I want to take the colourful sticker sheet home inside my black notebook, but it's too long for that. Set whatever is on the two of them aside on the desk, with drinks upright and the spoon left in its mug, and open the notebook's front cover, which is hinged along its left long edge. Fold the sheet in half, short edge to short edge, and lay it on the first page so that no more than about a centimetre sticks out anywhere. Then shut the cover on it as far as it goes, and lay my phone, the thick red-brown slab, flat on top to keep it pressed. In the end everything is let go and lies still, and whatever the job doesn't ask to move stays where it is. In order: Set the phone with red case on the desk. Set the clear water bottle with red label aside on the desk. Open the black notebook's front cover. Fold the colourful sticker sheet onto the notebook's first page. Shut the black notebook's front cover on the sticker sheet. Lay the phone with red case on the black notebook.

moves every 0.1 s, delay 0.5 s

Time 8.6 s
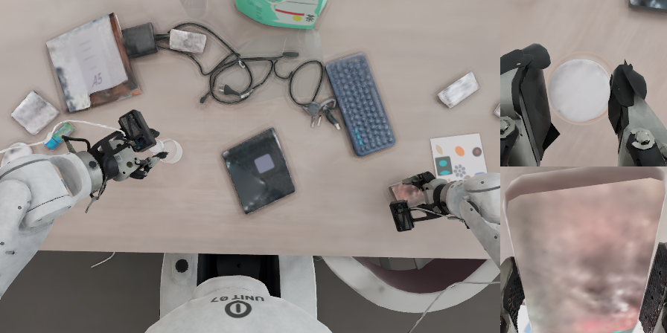C587 R610728244487599506463490592072e632618179 L455694267563572529544497410030e378651181

R468499491500484500490 L498514500
R471499492500489501490 L501511498
R472500492500489501490 L501507498
R469500491500485500490 L501504499
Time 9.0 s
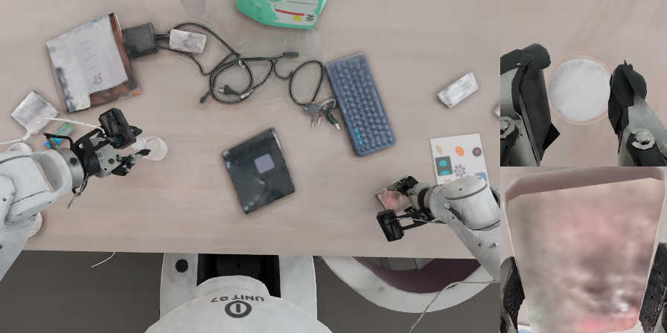C587 R599728240486599503447490584072e632620179 L444700269563572529545498410030e377649178

R471499491499488501490 L501503499
R472499492500488501490 L501501499
R469500491501485502490
R475499492499490501490
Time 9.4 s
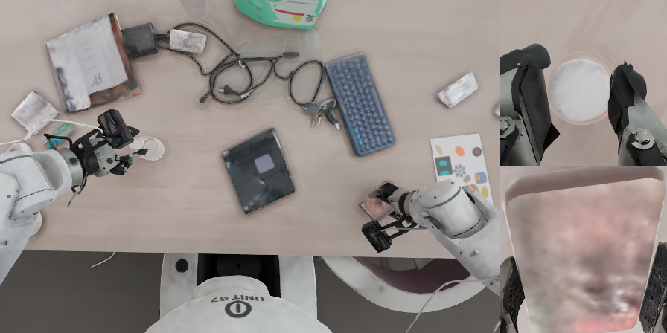C587 R590728237487599501433490573072e632623180 L444704269563572529545498411030e377650177

R486499496498495499490
R481499497499491498490 L501500500500500500540e497495501
R468498494500486498490 L501500500500500500540e497494501
R471496496500487498490e494489540 L500500500500500500532
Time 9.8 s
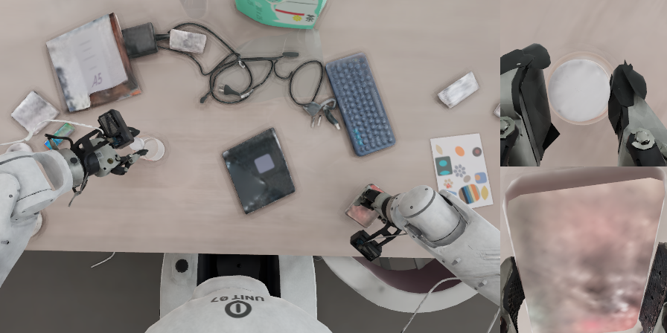C587 R580728234486599500421489561072e631626182 L444705269563572529545497411030e378651177

R470496495500485497490e491488546 L500500500500500500513
R466496493501482498490e488489549
R473497494501485499490
R473499492500487500490 L498489499500500500516
